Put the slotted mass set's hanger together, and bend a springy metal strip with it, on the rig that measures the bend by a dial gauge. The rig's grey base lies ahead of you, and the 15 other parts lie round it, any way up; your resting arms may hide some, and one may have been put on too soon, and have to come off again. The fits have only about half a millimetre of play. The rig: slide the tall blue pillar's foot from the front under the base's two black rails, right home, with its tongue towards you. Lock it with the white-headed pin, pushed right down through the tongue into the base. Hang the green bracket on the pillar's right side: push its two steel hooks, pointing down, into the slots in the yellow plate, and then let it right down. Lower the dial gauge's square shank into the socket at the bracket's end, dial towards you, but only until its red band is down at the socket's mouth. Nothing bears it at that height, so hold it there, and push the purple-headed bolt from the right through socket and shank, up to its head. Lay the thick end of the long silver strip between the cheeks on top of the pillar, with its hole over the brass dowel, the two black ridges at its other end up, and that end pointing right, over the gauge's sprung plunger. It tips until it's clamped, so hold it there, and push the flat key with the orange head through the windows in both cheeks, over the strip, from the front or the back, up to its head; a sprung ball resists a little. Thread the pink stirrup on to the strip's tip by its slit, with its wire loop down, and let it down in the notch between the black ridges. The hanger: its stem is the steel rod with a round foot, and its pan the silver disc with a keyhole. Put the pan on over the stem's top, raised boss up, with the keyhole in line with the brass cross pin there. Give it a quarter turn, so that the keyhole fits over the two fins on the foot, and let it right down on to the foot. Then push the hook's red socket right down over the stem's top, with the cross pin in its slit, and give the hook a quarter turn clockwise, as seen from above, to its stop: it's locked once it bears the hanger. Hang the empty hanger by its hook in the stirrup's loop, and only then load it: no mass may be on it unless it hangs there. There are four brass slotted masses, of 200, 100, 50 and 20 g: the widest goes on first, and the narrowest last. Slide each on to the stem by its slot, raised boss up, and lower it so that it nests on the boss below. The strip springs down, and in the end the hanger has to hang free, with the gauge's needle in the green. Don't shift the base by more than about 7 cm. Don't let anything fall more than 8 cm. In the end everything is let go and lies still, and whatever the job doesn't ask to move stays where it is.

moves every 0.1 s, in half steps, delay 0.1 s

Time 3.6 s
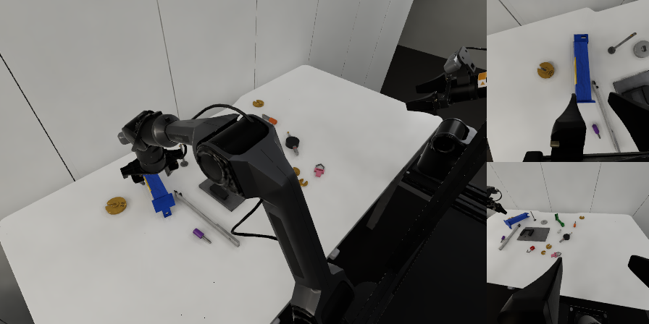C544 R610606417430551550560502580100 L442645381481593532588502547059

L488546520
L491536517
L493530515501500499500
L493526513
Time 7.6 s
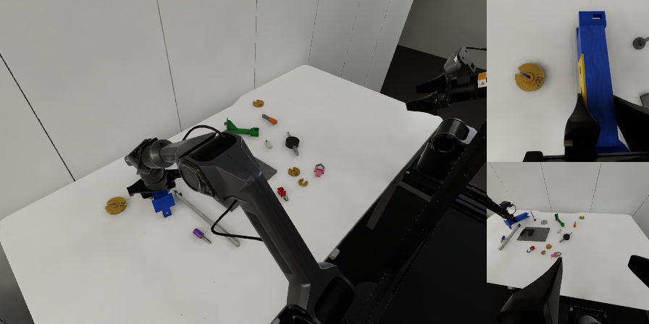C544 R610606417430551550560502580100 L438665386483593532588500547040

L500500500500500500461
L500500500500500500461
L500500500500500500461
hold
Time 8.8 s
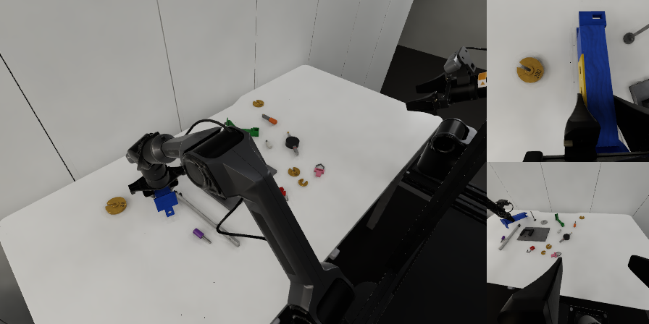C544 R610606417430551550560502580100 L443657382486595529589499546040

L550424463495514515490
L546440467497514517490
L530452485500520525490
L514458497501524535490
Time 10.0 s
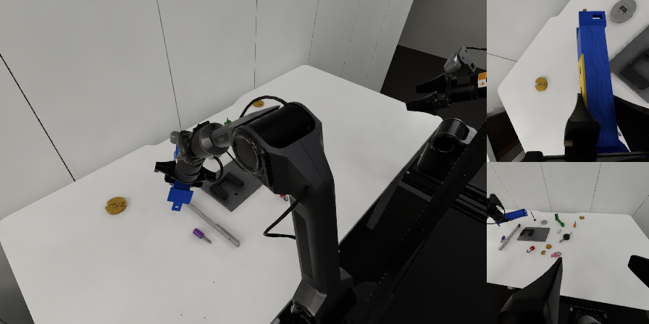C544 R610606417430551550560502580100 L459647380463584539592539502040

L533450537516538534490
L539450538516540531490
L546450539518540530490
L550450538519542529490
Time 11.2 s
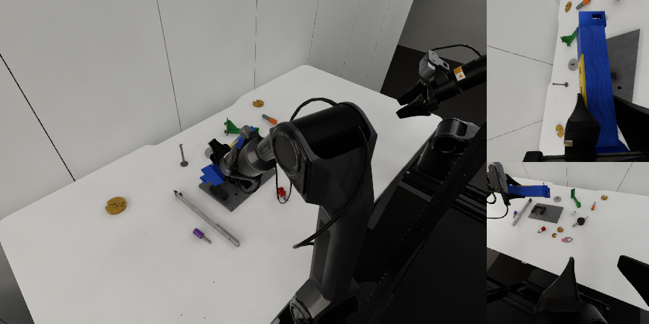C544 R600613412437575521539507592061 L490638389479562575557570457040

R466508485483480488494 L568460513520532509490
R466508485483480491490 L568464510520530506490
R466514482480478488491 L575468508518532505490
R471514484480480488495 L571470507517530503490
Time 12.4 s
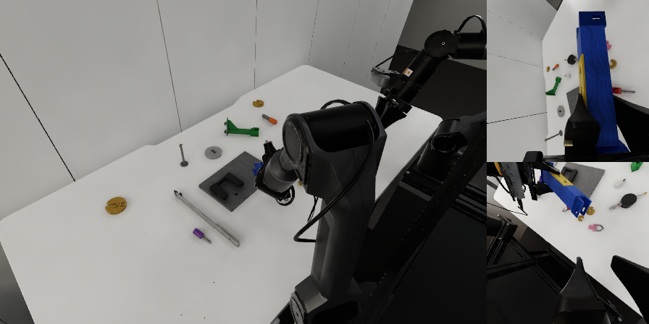C544 R586622405454586477513532594046 L526643390520556581531574441040

R472514485479486495500 L566518500500522489490
R469520482475482494500 L582524499500524486490
R476512487483488497500 L561512500503518489490
R475514485480488497500 L561510497503518489490
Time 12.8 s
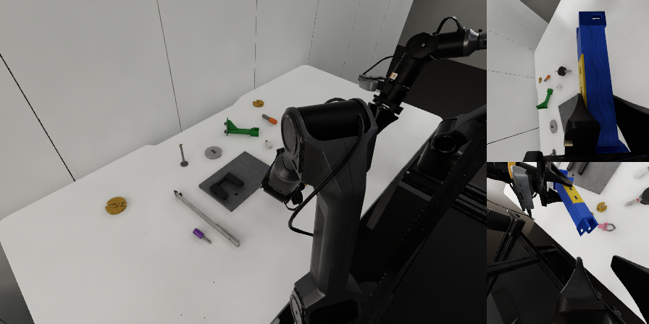C544 R582625403460584465508541591046 L536649389531557576527571435040

R468520484476486495500 L567516491502520487490
R465522484475486497500 L572518489499522487490
R461534479469484497500 L570516486499522487490
R455542477463484496500 L563514484499520487490
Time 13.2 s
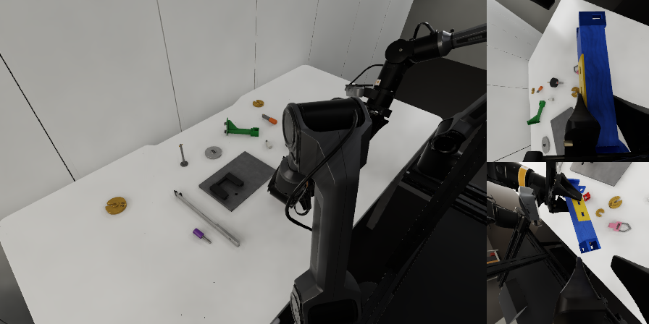C544 R577630401466580451503553585046 L545654387541558570523568431040

R454548475463486496500 L544504491500512489490
R458546477468488498500 L527494496503506492490
R464540480472492499500 L514488500504502493490
R473526487482494501500 L508486503504500493490
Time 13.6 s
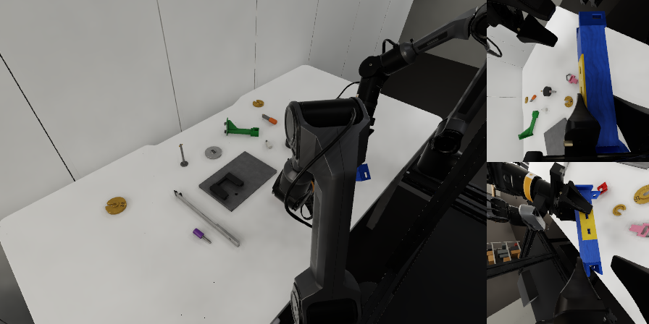C544 R571639397473570434500568573046 L550656385546558567520567429040

R479520487489498503500 L507486502504500493490
R483516486493498501500 L507486502504500493490
R485516484493498501500 L506490500503500494490
R489516486 L503492500
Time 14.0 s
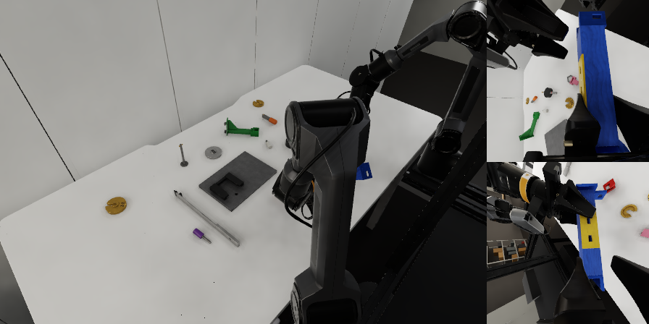C544 R569642395474567431499571570046 L550655386547556568521568430040

R490512487 L501496501
R493510487
R495512486
R495514483
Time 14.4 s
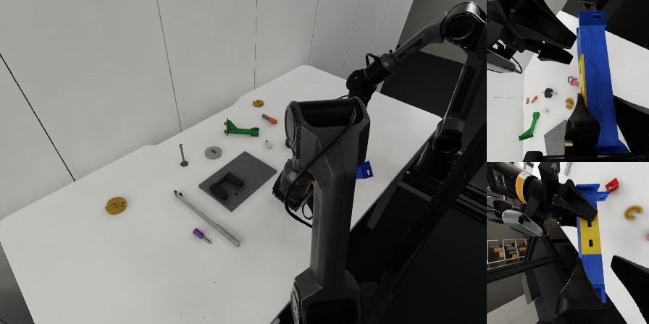C544 R567644394473567431498571570046 L551654386548555568522567430040

R499512484
R503508489
R504504490
R506502492
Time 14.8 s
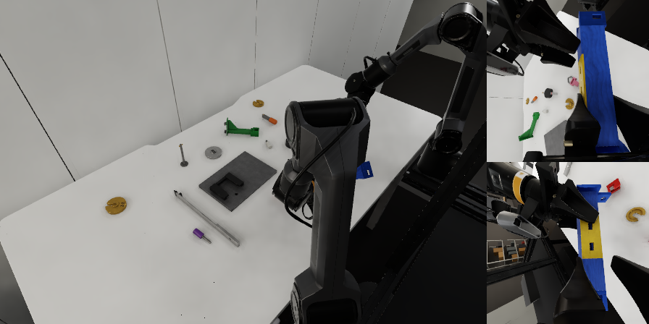C544 R566645393473567431498571570046 L551654386548555568522567429040

R506502492
R504504493
R503502494
R503500494
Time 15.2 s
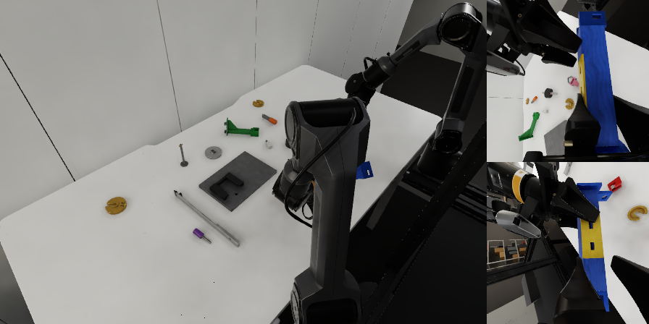C544 R566645392473566430498572569046 L551654386548555568522567429040

R503500497
hold
hold
hold
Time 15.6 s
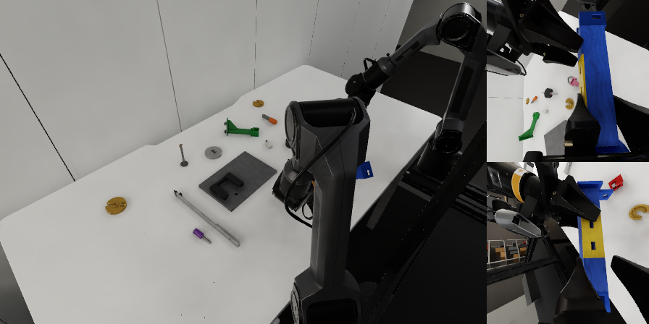C544 R567645392473566430498572569046 L551654386548555568522567429040

R497510489
R493518479497502500500
R493522476
R490522481
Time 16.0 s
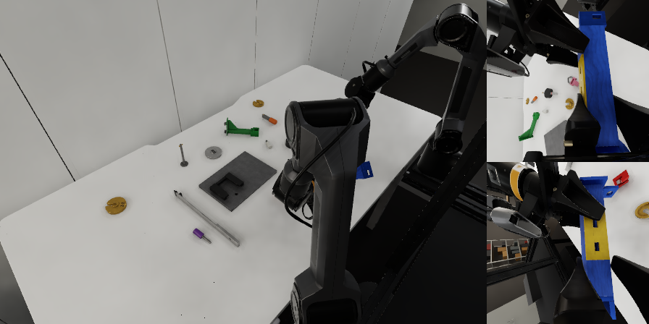C544 R566647389474565429499574567046 L551654386548555568522567429040

R493514490
R493512493
R493512493
R495514491
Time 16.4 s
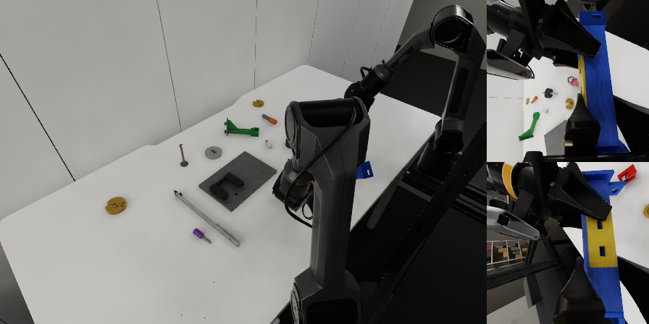C544 R565649387473565429499574567046 L551654386548555568522567430040

R494512494
R496510496
R496510496
R497508497
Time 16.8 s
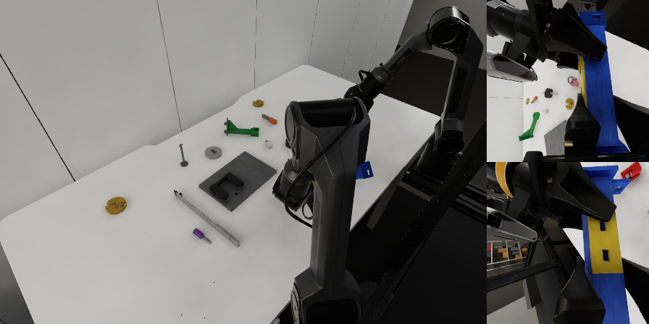C544 R565650385473565429499574567046 L551654386548555568522567430040

R497506500
R499504501501500501493
R499504501501500501493
R500504503501500501493
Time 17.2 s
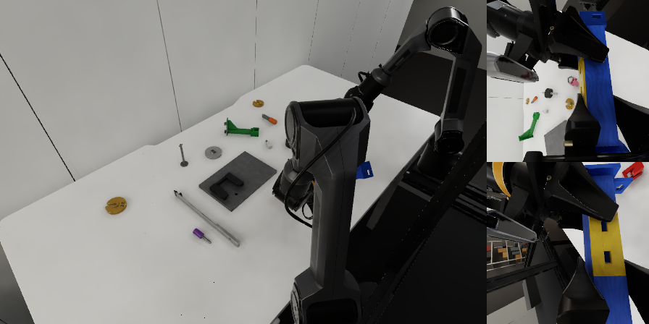C544 R565651385473564428498574567040 L551654386548555568522567430040

R500504503503500500495
R500502503503502500493
R499502501501502501495
R499500501500500500494
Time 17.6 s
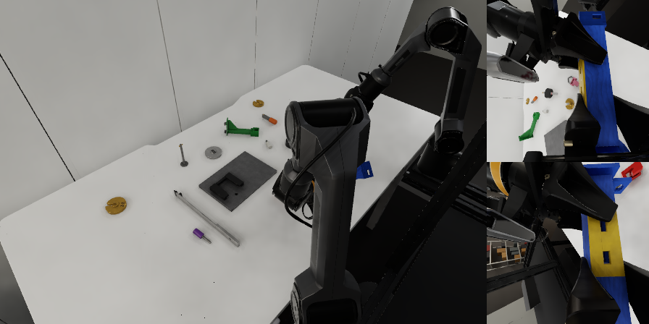C544 R565651385473565429498573568034 L551654386548555568522567430040

R499498501500500500494
R499500501500500500467
R499500501500500500467
R499500501500500500467
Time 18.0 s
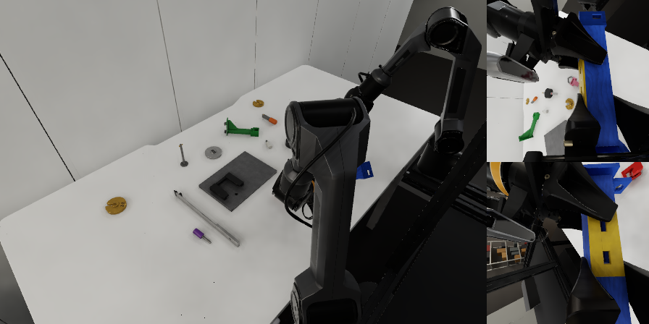C544 R565651385473565429498573568034 L551654386548555568522567429040

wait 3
L500500500500500500504
hold
L499498501500500500508
hold
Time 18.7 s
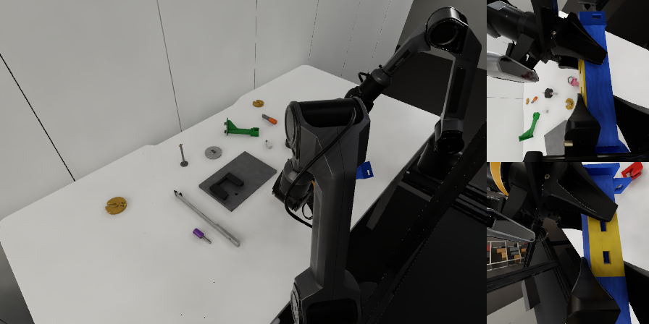C544 R565651385473565429498573568034 L551654386548555568522567429040

L499498499500500500514
L499498499
L499502499500500500496
R499496499 L497508494497500503489
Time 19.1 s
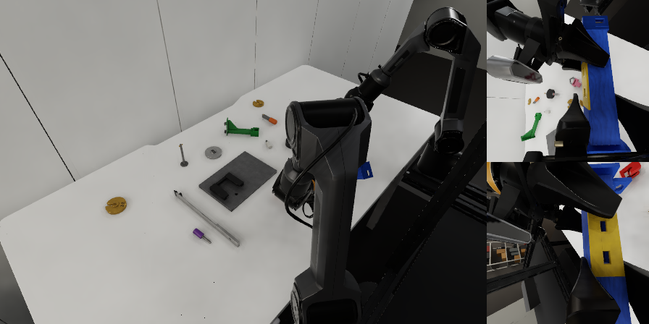C544 R564652385472565430499573568034 L551653386548554569522568430049

R500496497 L497508494
R504498496 L497506497
R504498496 L497504497499500501506
R504498496 L497504497500500500506
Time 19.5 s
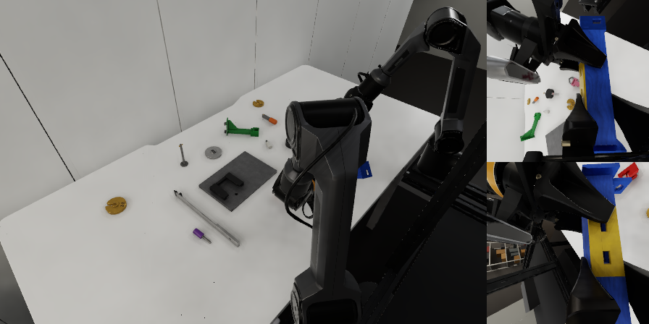C544 R564652386472565430499573568034 L551653386548554569522568430046

R503498497 L492500489
R503498497 L485496478
R501498496 L482492473
R503498497 L485492473
